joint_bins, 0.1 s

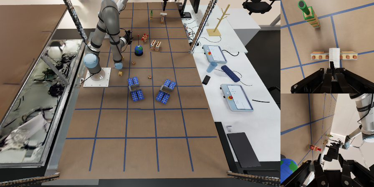R joints 103 -55 147 -255 -41 -119, 342 49 191, 43 88 -20, -14 29 95, 55. L joints -59 -139 -52 -78 90 -138, 763 672 130, 0 0 -100, 20 98 0, 0. Camera 434 -1131 991, -1 49 -87, 100 -1 -1

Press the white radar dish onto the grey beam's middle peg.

128 128 128 128 128 128 161 128 128 128 128 128 128 117
